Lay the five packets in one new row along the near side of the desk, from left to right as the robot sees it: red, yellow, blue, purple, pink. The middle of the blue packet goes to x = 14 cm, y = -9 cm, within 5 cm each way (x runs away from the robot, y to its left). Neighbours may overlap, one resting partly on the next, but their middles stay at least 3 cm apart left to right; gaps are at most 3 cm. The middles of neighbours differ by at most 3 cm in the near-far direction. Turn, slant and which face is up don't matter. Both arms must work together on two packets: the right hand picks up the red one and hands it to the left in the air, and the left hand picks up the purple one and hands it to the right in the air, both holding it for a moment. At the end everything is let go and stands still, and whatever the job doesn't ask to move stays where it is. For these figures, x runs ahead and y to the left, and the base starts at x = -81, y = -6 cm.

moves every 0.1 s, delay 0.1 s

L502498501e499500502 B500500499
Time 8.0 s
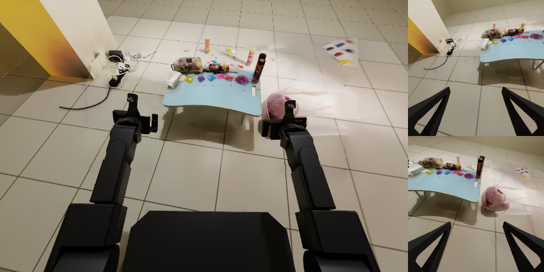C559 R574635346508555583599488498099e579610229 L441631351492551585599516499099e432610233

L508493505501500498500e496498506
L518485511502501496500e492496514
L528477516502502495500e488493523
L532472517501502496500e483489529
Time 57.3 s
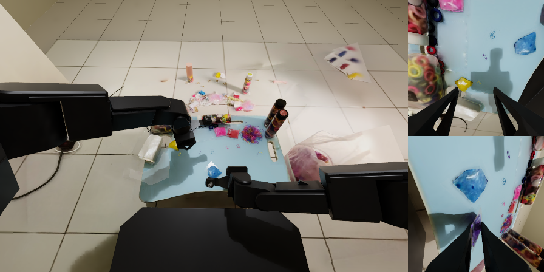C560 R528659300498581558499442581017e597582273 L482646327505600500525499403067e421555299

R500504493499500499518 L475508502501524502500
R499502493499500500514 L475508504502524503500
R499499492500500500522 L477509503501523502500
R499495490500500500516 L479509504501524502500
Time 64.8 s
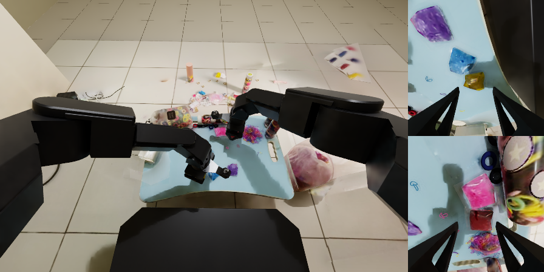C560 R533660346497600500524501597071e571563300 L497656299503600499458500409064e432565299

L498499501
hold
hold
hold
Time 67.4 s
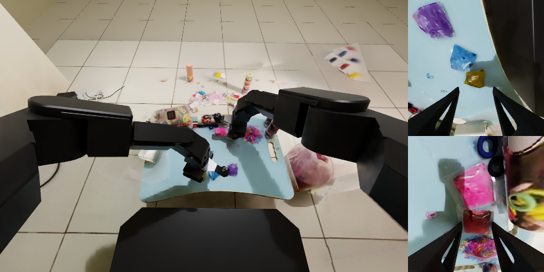C560 R536664348497600501521499598055e565563301 L496655300503600499459500409064e430564299

R500504497500501500494
R501504497500501500495
R501505497500501500494
R501505497500501500507
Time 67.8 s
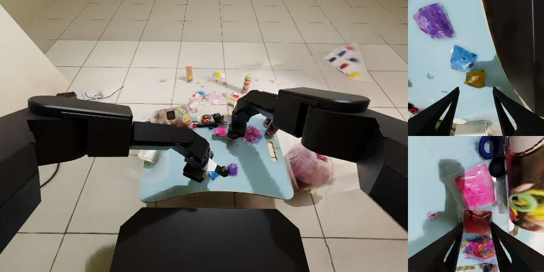C560 R535664348496600501520500598051e565563301 L496655300503600499459500409064e430564299

R502505497
R500499496500503500500 L501494502504500499500
R499494496500505500500 L502488503508499498500
R494485492499508503500 L504479504515499495500
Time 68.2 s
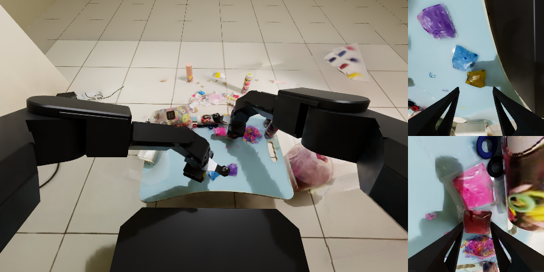C560 R535663347499600502522498598051e567563300 L496654301504600502460504408064e429564298

R495477495500512503500 L507473504520499492500
R487473493500515504500 L509478498518501486500
R481474490500517504500 L510486494517503482500
R475479487500518505500 L505498492515503482500
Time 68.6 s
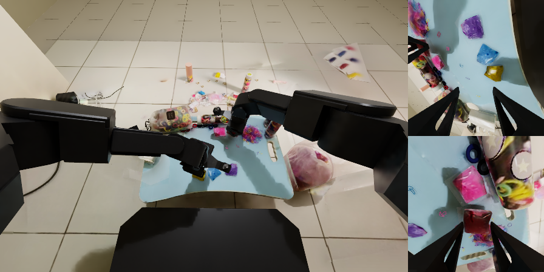C560 R534656346501600503542497591051e577564298 L499643307518593533465537414064e421563295

R476483486500519505500 L503502491513503481500
R479486487500521504500 L502502496516501483500
R480487488500522504500 L501504496517500485500
R480486488500522504500 L503506494517498488495
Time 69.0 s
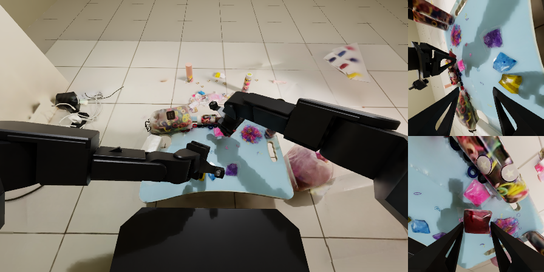C560 R527650342501600504568497573051e580569294 L502639309544572554478567429064e412569286

R478486488500521504500 L501509496519494493495
R476486488500521504500 L500510499520490498494
R471486488500520504500e488506500 L503511499519488501494
R469485488500520504500e485504502 L513507498519487502494
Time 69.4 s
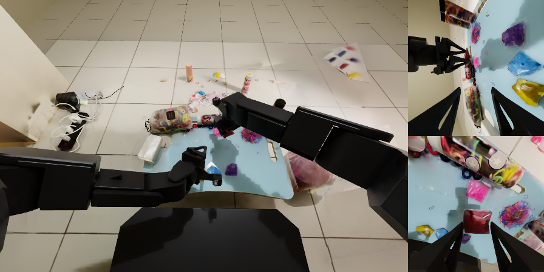C560 R523647339501600504589497545051e579574291 L501638311542546578492588453057e413579278

R472486487500519503500 L514507498518486504494
R474486489501519502500 L512506502518486504494
R474486488501520503500 L509505507519486503494
R474487489500520503500 L509505515518489501494
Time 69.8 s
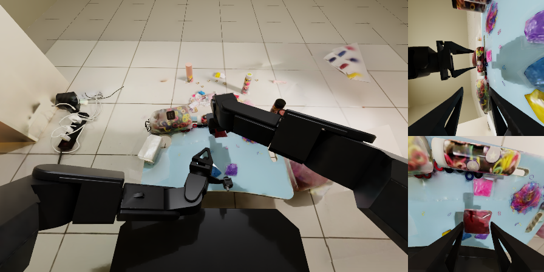C560 R516642335503600504599497514051e573576291 L503636312523522595496598479047e424589274

R476487490500519503500e481498506 L509508520516492500494
R481490494501513503500e486494508 L506506521514495500494
R487491497501507501500 L505507519511497500494
R493491502501504501500 L504507508506499500494e513509493
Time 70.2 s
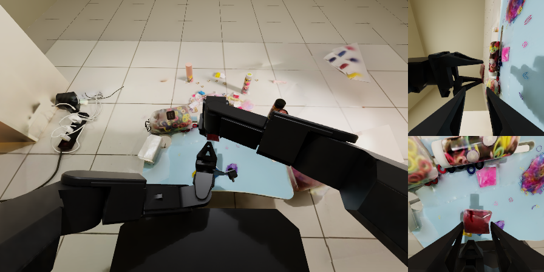C560 R509640331502600503599498489051e567577292 L505636320514499599500600501038e434594273

R492494500 L505507501501499501495e508508492
R495495501 L506506494
R496495501 L508504495
R496495502 L508502497
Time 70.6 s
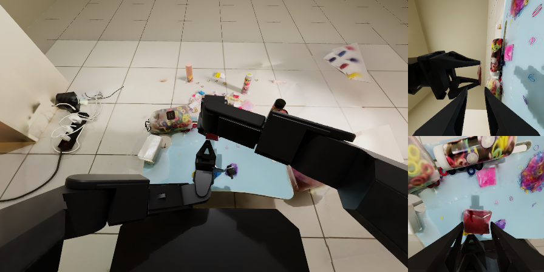C560 R508639331502600504599498487051e566576292 L504637322512496599499600504032e435595271

R496495502 L508502496
R496496501 L507502496
R497498500 L503502497
R498499499
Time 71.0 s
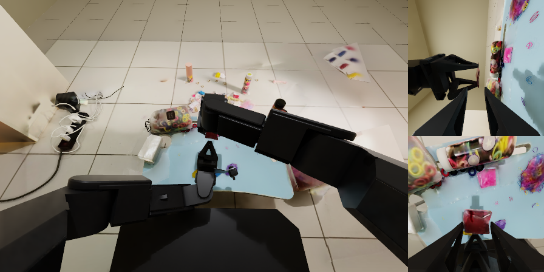C560 R508638331501600504599499487051e566576293 L506637321512497599500600503032e436596271

hold
hold
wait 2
L502501510
L503501520
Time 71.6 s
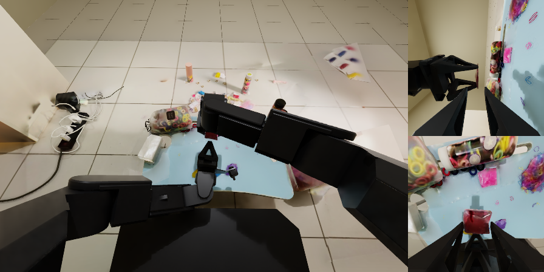C560 R508638331501600504599499487051e566576293 L506637321512496599500600504032e436596271

L503499528
L502496532
L500494530
L499495523
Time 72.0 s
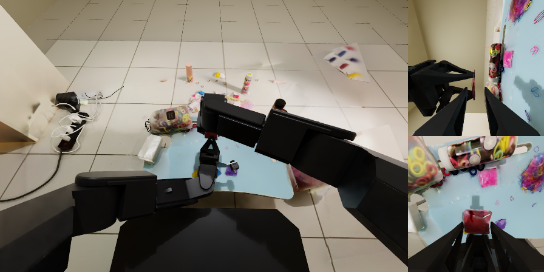C560 R508638331501600504599500487051e566576293 L508639329513498599500600502032e440595273

L499497514500499500495
L500496509501499500495
L500494507501500499494
L501494506501500499494
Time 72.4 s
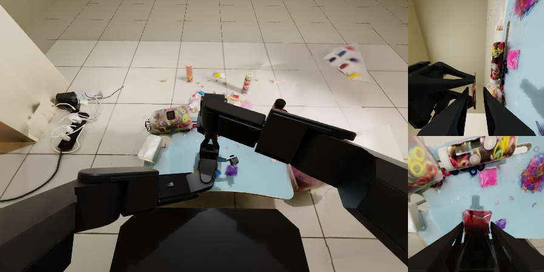C560 R508638331501600504599500487051e566576293 L508638332513498599499600503028e441594275

L500494505501500499494
L500495505500500499494
L500495505500500500494
L498495505501499500494
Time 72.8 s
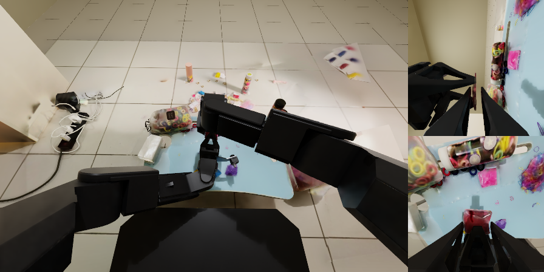C560 R508638331501600504599500487051e566576293 L508638333513498599499600503018e441594275

L499495505501499499494
L499497503500500499495
L500499501500500500495
L499499501500500500495
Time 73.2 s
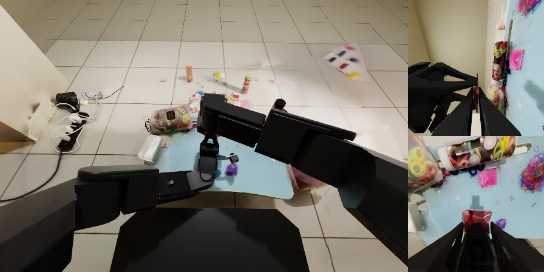C560 R508638331501600504599500487051e566576293 L508637334512497599499600503010e441594275

L500499501500500500495
L500499501500500500495
L500499501500500499495
R500502500 L500499500501500499495
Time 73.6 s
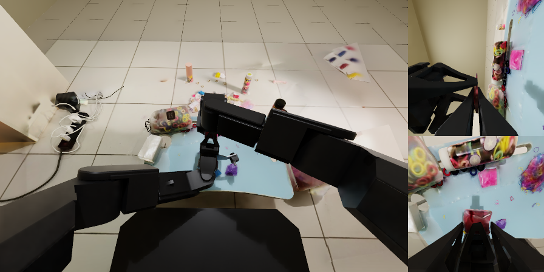C560 R507638331501600504599500487051e566576293 L508637334512497599499600503006e441594276

R500502500 L500499500501500500495
R500502499 L500500500500500500507
R501503499
R501503500
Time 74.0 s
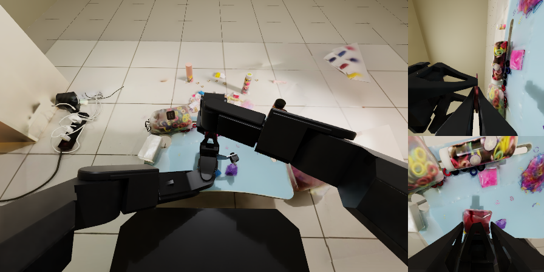C560 R507638331501600504599500487051e566576293 L508637334512497599499600503005e441594276

R501502500
hold
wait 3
R500501500500500500518
R500501500500500500518
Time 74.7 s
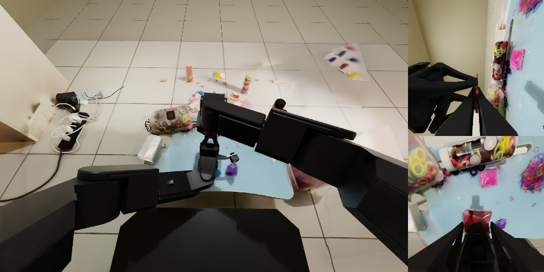C560 R507638331501600504599500487053e566576293 L508637334512497599499600503006e441593276

R500501500500500500512
L498505499
L498505499
L498505499
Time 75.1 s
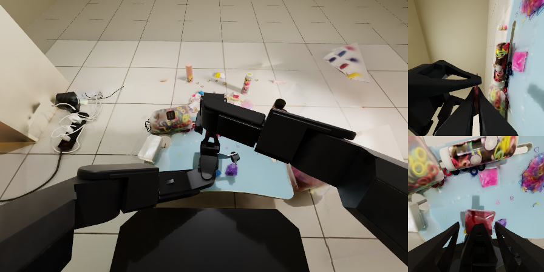C560 R507638331501600504599500487067e565576293 L508636334512497599500600503006e441593276

L499504499
R501499501 L499503499
R501498501 L499502500
R502494506 L498503490496500501500
R502490511 L496504481493499501500
R508498517501497500500e504486510 L489506465485499499500
R513510517501494499500e507490506 L485512453477498499500
R529528520501490497507 L481514450474499498500
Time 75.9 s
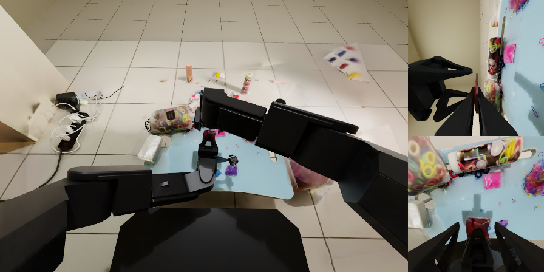C560 R505636334497600503600503492067e566573295 L504638328508511599496599489006e435593275

R541542525501487497507 L481513455473499497500
R546550527499492496507 L478511461473498498500
R542552525498496495500 L476511462474498498500
R527541520498499496500 L475512463474498498500
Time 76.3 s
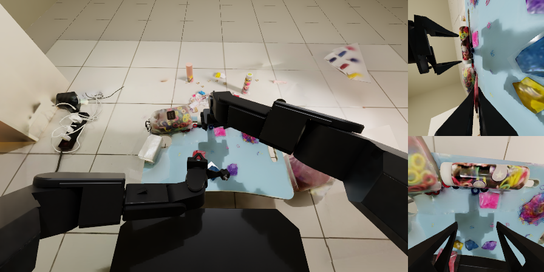C560 R514649345497600506599503513074e567572295 L494646312503549587497587451006e421590271

R512531513498500497500 L475513463473497499500
R501515506 L477516468477497499500
R503507501 L480520471480498499500
R506502501 L486523481488499500500
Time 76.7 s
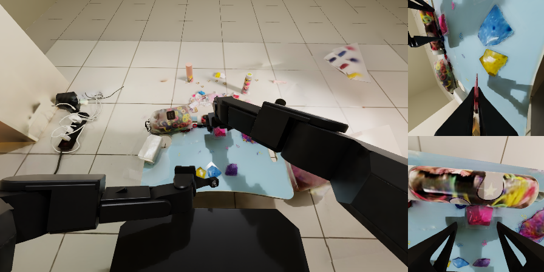C560 R518659349499600504599500515075e561573295 L484654300500577564500564423006e412587268

R506502501 L492523490495499500500
R505502500 L497516496
R505501500 L497510497
R504501500 L500507498499500501514
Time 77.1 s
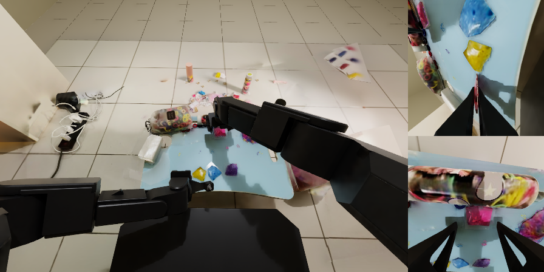C560 R518659349499600504599500515075e561573295 L481659297500581559501559419006e410587266

L500508498499500501508
L502505495499500501514
L505501491499501499508
L507500489499501499518
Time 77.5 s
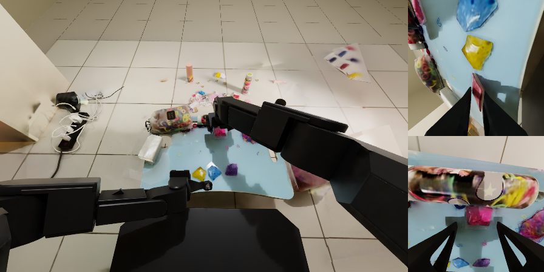C560 R518659349499600504599500514075e561573295 L480661297498581559501559419020e410587266

L506499489499501499514
R502501500 L507495489499501498522
R502501501 L506492488499501498515
R502501501 L505483489499501499518
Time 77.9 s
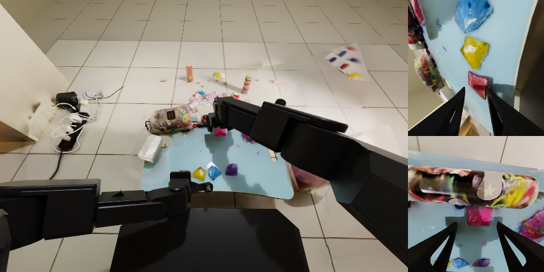C560 R518659349499600504599500514075e561573295 L481660296498581559501559419045e410587266

L503475490499501499512
L502477494500501499507
L500484496
L500491500
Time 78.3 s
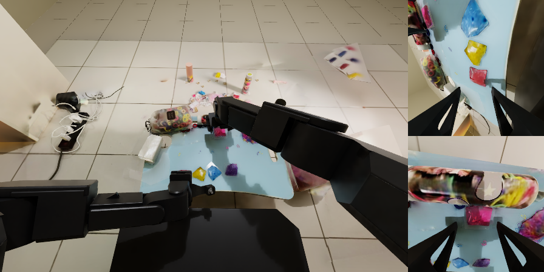C560 R518659349499600504599500514075e561573295 L482653292498582558501558418059e409587266

L499495500
L498498500
L498498500
L498498500
L498498500
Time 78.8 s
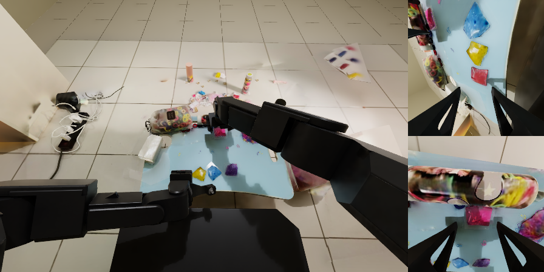C560 R518659349499600504599500514075e561573295 L482652292498581558501558419059e408586266

hold
hold
hold
hold
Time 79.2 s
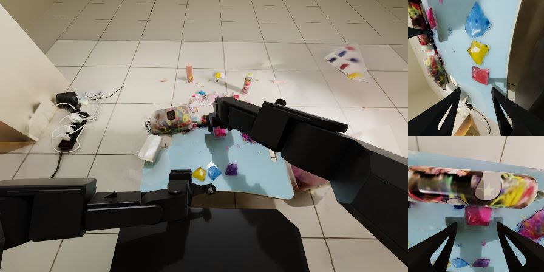C560 R518659349499600504599500514075e561573295 L482651292499581558501558419059e408586266

hold
R501505501500503500500
R502509502499506500500
R500508500499505500500
R492507498
R485507497
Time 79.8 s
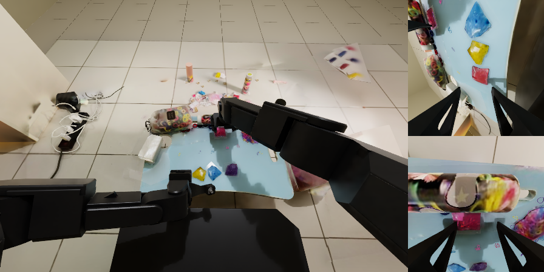C560 R524662350502600503600498508075e560573295 L482651292499581558501558419059e408586266

R486507496
R488507496
R489508496
R490509494
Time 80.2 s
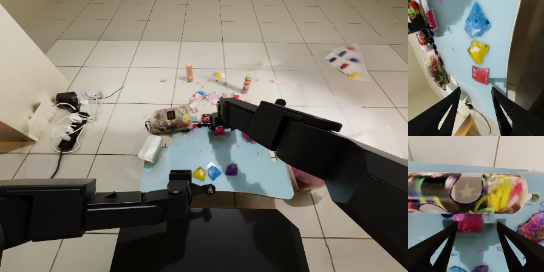C560 R522663351501600504600498508075e558573296 L482651292499581558501558419059e408586266

R492510493
R492509491498500501495
R493508491498500501495
R493508491498500501494
